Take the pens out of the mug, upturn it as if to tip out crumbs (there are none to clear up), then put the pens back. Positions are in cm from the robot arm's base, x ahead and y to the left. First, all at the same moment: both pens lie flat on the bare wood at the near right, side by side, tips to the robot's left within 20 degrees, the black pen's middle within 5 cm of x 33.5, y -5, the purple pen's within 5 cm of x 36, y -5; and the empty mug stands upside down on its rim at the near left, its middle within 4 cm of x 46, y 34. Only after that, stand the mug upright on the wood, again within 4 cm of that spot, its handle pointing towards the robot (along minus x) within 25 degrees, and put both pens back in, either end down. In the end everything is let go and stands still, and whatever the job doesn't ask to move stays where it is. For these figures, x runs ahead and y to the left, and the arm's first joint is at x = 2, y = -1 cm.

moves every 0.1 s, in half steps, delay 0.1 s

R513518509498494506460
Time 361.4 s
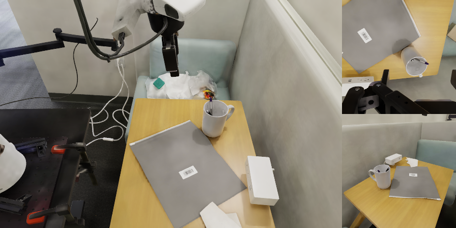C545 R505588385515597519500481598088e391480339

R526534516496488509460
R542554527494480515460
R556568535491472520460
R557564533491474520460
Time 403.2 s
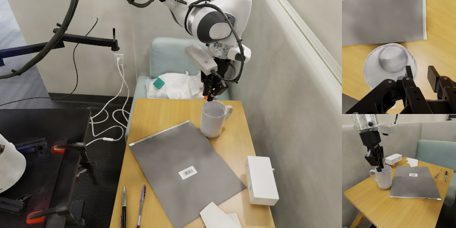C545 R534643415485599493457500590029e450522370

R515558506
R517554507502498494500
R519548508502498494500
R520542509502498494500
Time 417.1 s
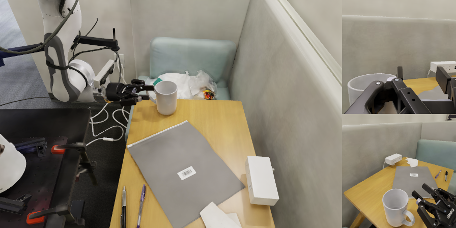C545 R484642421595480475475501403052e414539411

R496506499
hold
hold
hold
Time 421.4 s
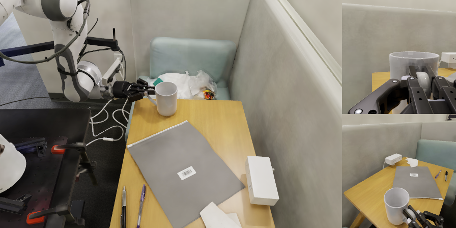C545 R486652437595482475475500403019e414553414

R510518507500494503482
R507518507500494503482
R507518507500494503490
R505518506
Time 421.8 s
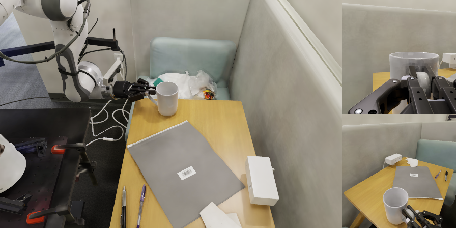C545 R487652437595481476475500403018e414553414

R502518504
R500518503
R500518503
R500518503
R500518503
R498518503
R498518503
R498518503
R498518503
R498518503
R498518503
R498518503
R498518503
R498518503
R498512503
R497504505500500503490
R491494506501504506490
R486484510501510506490
R481478513501516506490
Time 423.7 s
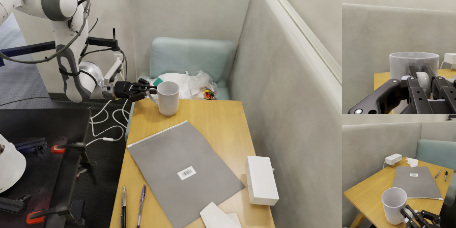C545 R487652438595481476476500403018e414553414

R475472514503520507490
R476474510545510492490
R479474502588500476490
R485476494621492463490
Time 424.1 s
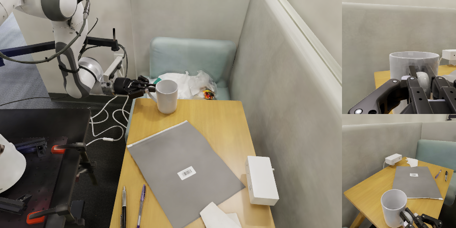C545 R486652441595484472473508404019e413553414

R487478491637486455490
R488480489644484452490
R489476488648484450490
R489472488647484447490e489484502
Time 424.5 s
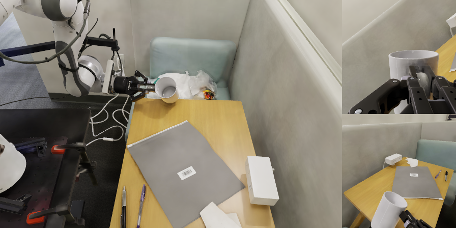C545 R486653441595486471488570429018e414553414

R491470489647484447490e486484502
R490468490648484446490
R490466490648484446490
R489462492648484443490
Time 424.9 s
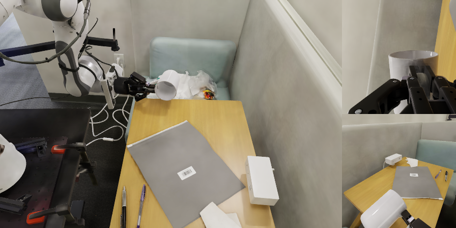C545 R486654441595488470511599495018e414553414

R489462492648484443490
R489462492648484443490
R489462492648484443490
R489462492648484443490
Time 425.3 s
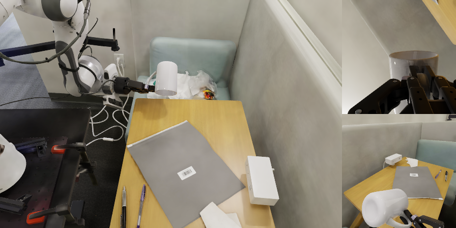C545 R486654441595488470528577557018e414553414

R489462492648484443490
R489462492604490456490e479484505
R489462492562496471490e479484505
R489462492530502482490
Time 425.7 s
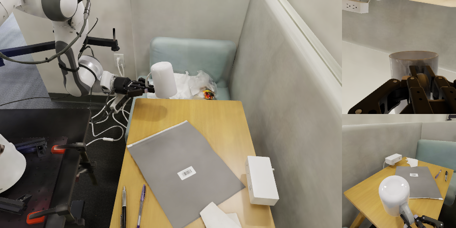C545 R486654441595488470531511594018e414553414

R489462495514504488490
R489460495505504489490
R489460495504504491490
R488462496501504491490
